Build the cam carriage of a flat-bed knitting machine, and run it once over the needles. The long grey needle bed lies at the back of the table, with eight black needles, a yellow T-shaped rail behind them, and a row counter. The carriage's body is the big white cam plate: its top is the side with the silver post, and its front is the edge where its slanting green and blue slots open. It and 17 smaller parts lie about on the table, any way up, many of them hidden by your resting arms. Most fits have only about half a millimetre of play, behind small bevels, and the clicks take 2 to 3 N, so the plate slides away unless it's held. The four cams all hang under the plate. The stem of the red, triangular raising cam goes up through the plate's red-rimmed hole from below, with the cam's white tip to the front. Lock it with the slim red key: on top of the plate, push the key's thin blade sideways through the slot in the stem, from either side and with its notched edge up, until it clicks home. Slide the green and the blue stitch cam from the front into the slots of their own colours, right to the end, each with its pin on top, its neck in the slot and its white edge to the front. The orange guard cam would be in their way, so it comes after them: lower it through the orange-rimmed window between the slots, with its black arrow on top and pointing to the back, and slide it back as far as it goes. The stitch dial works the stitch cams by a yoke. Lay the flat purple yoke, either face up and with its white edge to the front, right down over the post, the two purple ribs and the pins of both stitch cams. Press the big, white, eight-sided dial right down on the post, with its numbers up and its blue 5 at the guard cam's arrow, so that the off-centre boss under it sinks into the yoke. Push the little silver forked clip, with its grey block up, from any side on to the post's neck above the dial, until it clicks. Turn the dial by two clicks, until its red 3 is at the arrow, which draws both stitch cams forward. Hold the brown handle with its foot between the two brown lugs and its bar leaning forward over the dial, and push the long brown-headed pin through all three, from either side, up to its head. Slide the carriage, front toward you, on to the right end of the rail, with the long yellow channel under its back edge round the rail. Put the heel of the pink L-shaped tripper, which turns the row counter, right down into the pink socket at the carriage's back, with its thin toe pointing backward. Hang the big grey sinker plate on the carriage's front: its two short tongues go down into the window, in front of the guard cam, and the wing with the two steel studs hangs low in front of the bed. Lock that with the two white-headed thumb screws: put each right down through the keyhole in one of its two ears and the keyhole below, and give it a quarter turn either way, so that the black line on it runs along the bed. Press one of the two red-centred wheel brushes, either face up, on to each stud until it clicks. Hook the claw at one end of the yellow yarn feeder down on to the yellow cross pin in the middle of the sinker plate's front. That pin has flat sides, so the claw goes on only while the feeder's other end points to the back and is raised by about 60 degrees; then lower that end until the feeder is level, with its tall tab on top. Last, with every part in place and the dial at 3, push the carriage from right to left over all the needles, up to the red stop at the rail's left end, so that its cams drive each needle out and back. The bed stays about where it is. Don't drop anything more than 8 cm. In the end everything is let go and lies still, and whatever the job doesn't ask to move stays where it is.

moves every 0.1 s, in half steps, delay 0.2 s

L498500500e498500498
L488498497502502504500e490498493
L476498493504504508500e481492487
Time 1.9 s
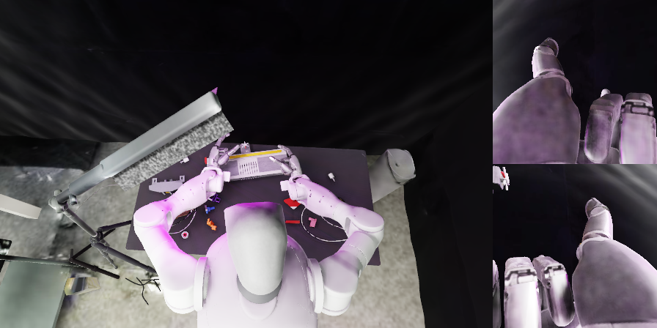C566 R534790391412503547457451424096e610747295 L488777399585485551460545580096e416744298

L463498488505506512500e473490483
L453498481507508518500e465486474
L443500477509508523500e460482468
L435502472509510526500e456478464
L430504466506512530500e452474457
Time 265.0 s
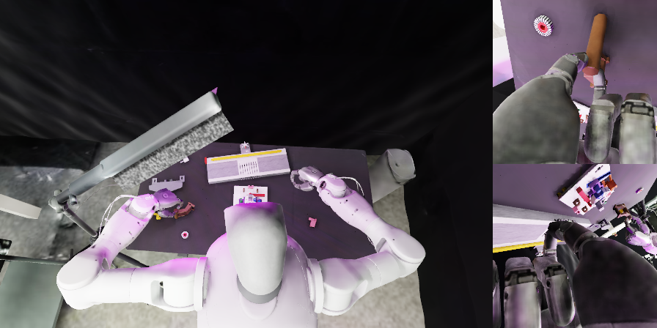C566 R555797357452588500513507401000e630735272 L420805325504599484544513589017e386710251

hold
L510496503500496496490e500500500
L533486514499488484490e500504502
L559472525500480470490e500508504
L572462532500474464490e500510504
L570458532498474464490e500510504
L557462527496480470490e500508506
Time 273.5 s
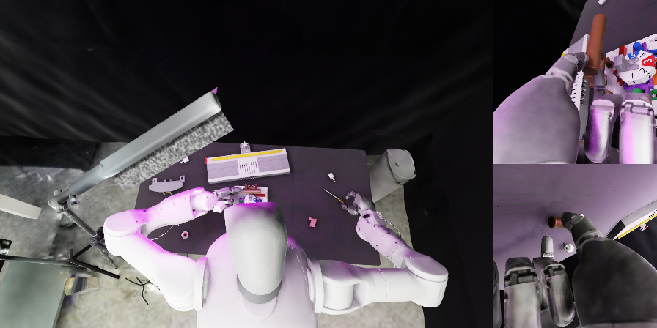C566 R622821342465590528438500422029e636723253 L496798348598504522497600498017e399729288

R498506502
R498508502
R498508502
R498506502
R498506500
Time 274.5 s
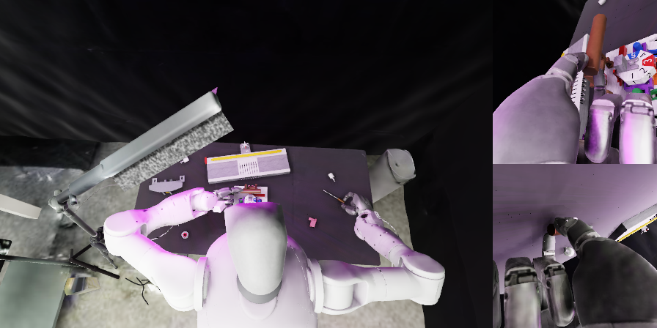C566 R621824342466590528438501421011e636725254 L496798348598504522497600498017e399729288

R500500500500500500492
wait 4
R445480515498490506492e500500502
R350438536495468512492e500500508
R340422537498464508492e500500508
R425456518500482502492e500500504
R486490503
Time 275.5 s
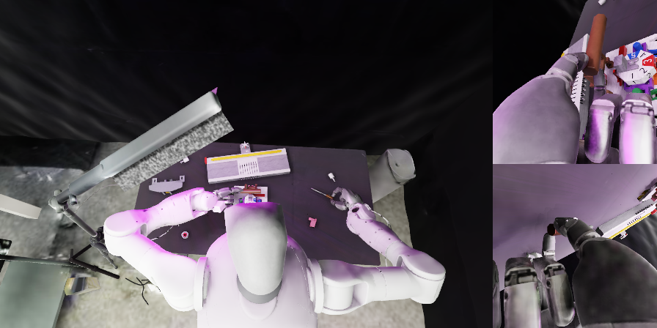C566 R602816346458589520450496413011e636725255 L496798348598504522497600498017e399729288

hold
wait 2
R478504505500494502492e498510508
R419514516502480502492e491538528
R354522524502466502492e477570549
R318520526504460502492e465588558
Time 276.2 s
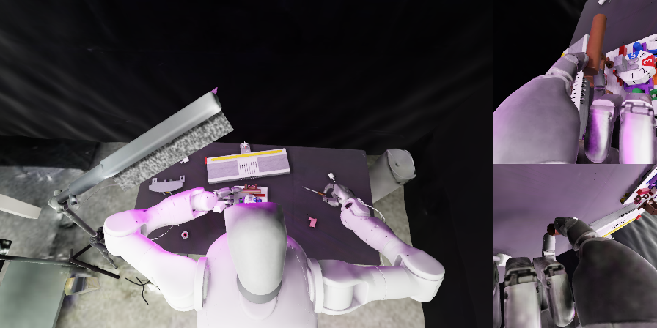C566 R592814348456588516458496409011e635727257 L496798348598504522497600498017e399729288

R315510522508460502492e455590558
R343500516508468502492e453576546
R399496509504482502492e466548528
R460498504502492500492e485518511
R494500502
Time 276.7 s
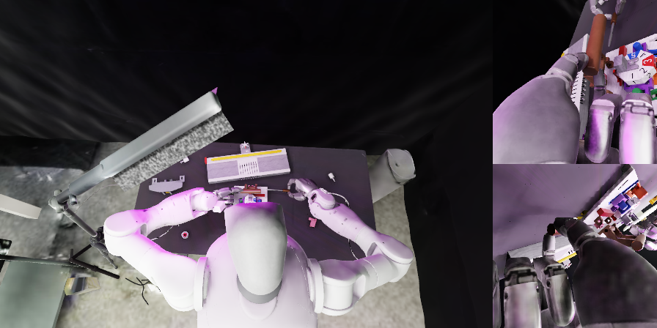C566 R551817354451587506489500401011e626746269 L496798348598504522497600498017e399729288

hold
hold
hold
L500504500
L500510500502502504490
L502512498502504506490
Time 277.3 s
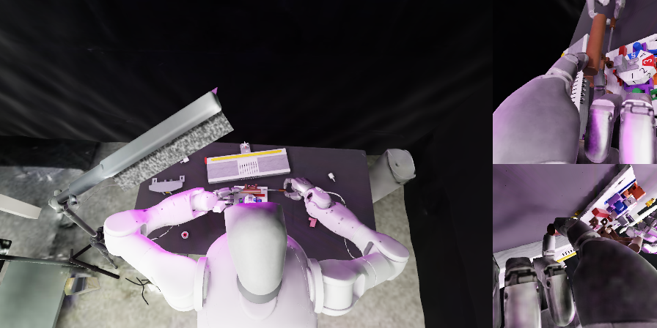C566 R548817354451587505491501400011e625748271 L496798348598504522497600498017e399729288

L500508500
L500506500
L500508500
L500508500
L500506500
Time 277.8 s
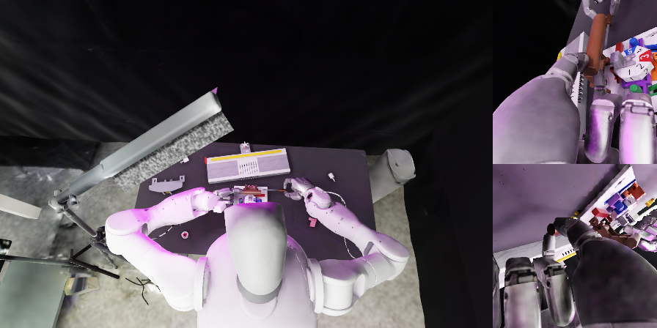C566 R548817354451587505491501400011e625748271 L497800348598506520494600499017e400729289

L500506500
L500506500
L500508500
L500508500
L500506498
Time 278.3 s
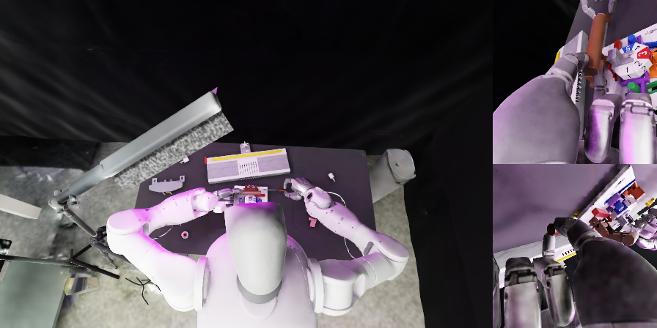C566 R548817354451587505491501400011e625748271 L497802348598506520494600499017e400730289

L500506500
L500506500
L500506500
L500506500
L500506500
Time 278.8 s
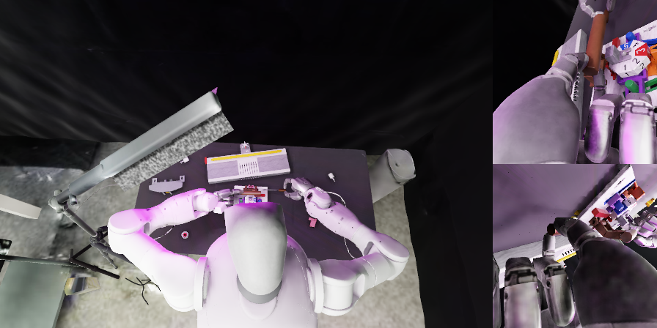C566 R548817354451587505491501400011e625748271 L497804348598506520494600499017e401731289

L500504500
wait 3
R496502500
R494504500502502500492
R492506500
R492506498
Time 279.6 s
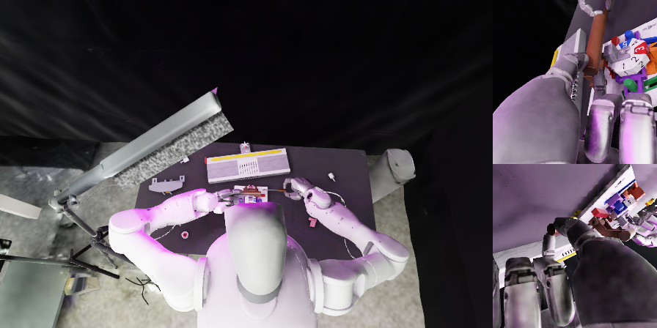C566 R548817354451587506491501400011e625748271 L497805348598506520494600499017e401731290

R494504500500502498492
R496504500
R494504498502502498492
R494504500
R492504500
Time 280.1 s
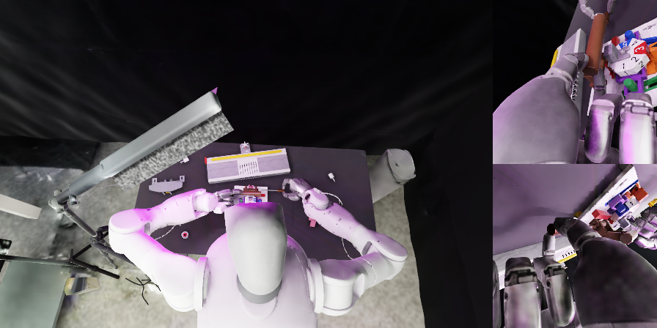C566 R547818354453588507489502401011e624749271 L497805348598506520494600499017e401731290

R494504500502502500492
R494504500
R494506498502502498492
R494504500
R496502500
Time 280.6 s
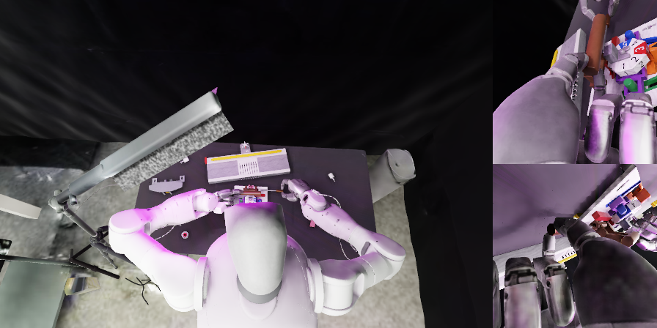C566 R545819354453588509488504401011e623750271 L497805348598506520494600499017e401731290

hold
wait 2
R496498500
R494498498
R492498498
R492500500
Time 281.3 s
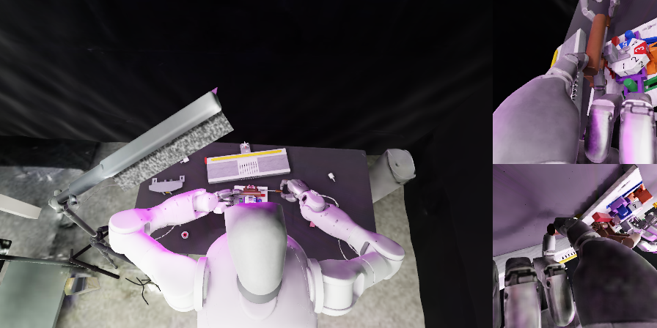C566 R544819353454588510488504401011e623751271 L497805348598506520494600499017e401731290

R492500500
R494500500
R494500502
R494500502
R494500500
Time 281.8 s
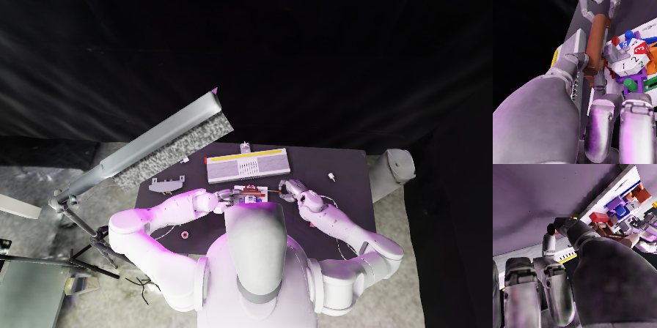C566 R542819353454588510488504401011e622752272 L497805348598506520494600499017e401731290

R492500500
R492500500
R494500502
R496500502
hold
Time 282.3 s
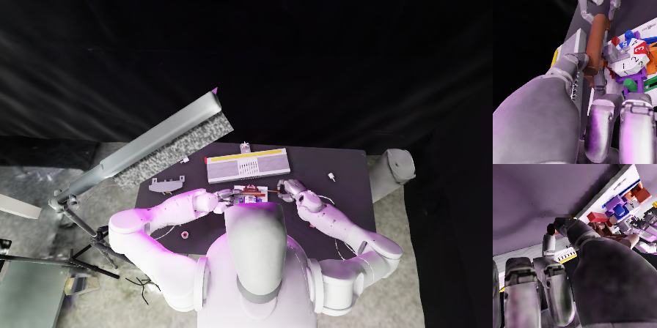C566 R541819353454588510487504401011e621752272 L497805348598506520494600499017e401731290

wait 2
R492500500
R484500501
R486500501
R486500501
R486500501
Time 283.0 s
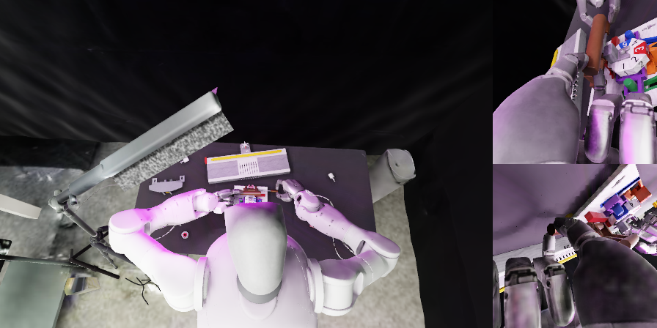C566 R538819354454588510487504401011e620753273 L497805348598506520494600499017e401731290

R486500501
R490500499
R492500500
R490500501
R488500501
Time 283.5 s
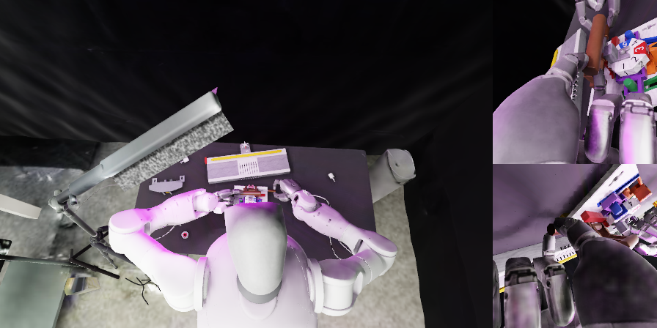C566 R535819354454588510487504401011e619755274 L497805348598506520494600499017e401731290

R490500499
R492500500
R494500500
R492500500
R490500499
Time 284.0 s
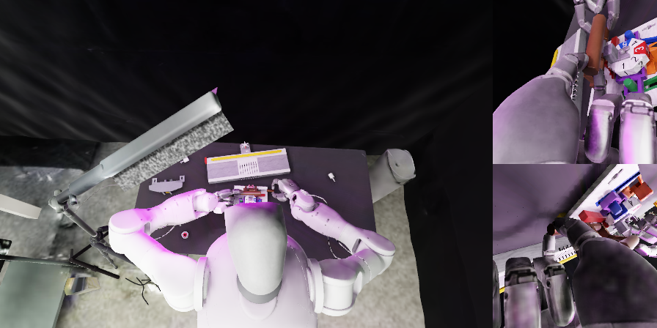C566 R534820354454588510487504401010e618756275 L497805348598506520494600499017e401731290

R490500499
R490500499
R490500499e492512496
R492500500e492512494
R492500500
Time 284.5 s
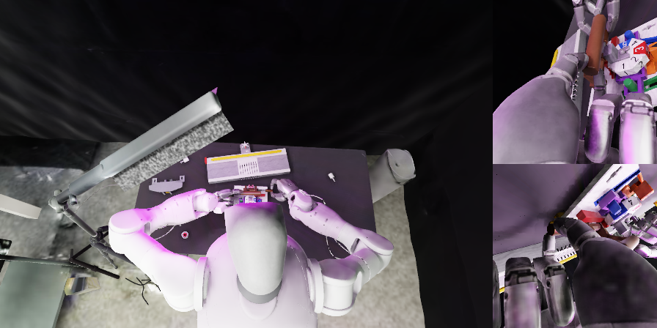C566 R532820354454588510487504401010e617757276 L497805348598506520494600499017e401731290

R490500499 L500502500
R490500497
R492500498
R496498498
hold
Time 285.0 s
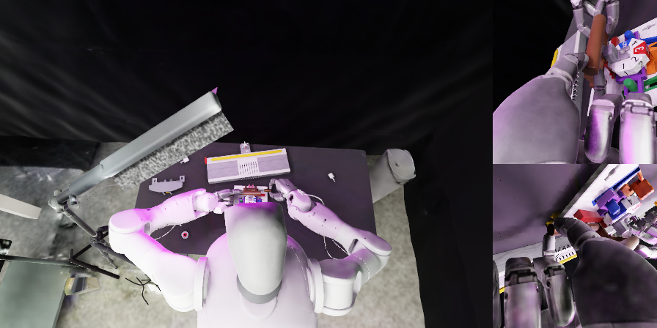C566 R530820355454588510487504401010e616758275 L497805348598506520494600499017e401731290

hold
hold
R498500498500500500523
R498500500500500500523
R498500500500500500517
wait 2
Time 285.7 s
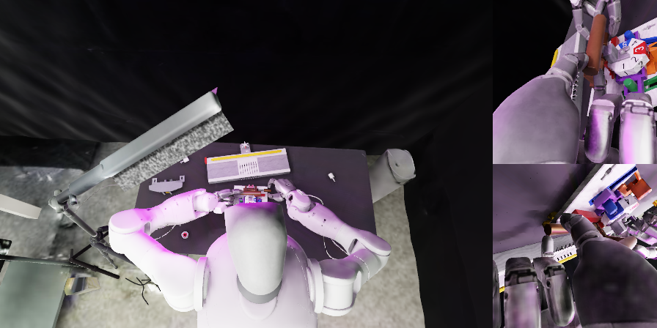C566 R529819354454588510488504401028e616758275 L497805348598506520494600499017e401731290

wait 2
R512502501
R522502501
R520500503
R516500503500496500495
R516502501500492500495
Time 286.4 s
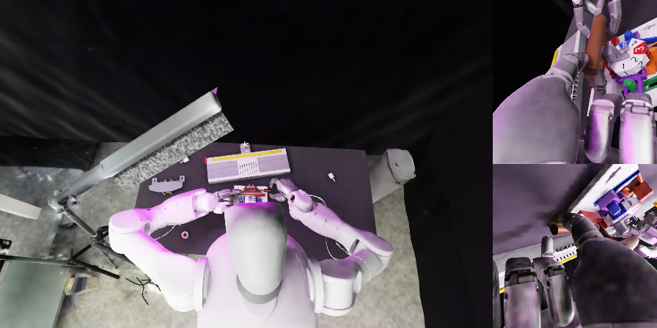C566 R532820354454588510487504401029e617757275 L497805348598506520494600499017e401731290

R510502501500488500486
R504502500500484500488
R500502500500482500488
R500502500500482500494
R494500502500490500495
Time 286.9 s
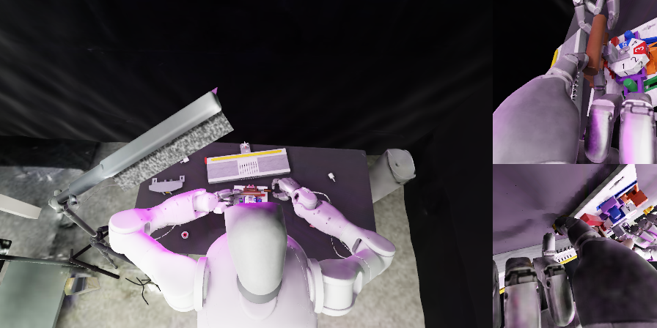C566 R535820354453588505498504400009e618756275 L497805348598506520494600499017e401731290

R488500501
R486500499
R488500499
R488500501
R488500499
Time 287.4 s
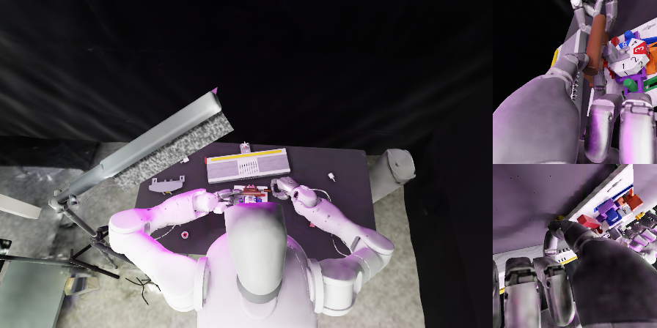C566 R533820355453588502504504400000e617756277 L497805348598506520494600499017e401731290

R490500499
R492500500
R492500500
R492500500
R492500500
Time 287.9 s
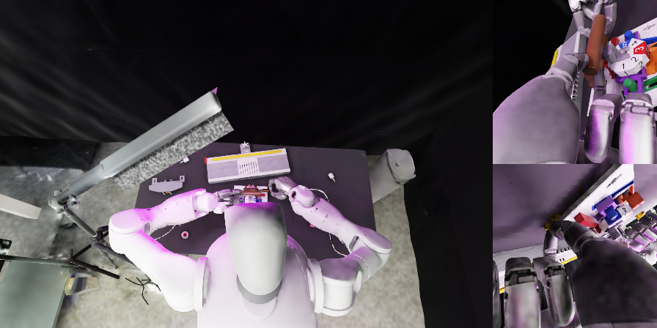C566 R530820355453588502504504400000e616757278 L497805348598506520494600499017e401731290

R492500500
R492502500
R494502500
R492500498
R492500498
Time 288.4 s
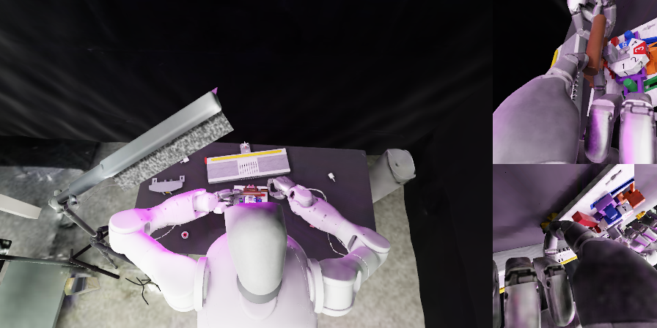C566 R529820355453588502504504400000e615757278 L497805348598506520494600499017e401731290

R492500498
R492500498
R492500498
R492502500
R494502498
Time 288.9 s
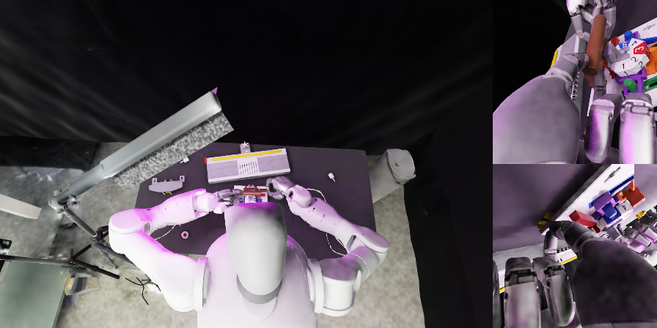C566 R527820355453588502503505400000e614758279 L497805348598506520494600499017e401731290

R496500498
hold
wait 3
L500502500500500500523
L500502500500500500523
L500502500500500500516
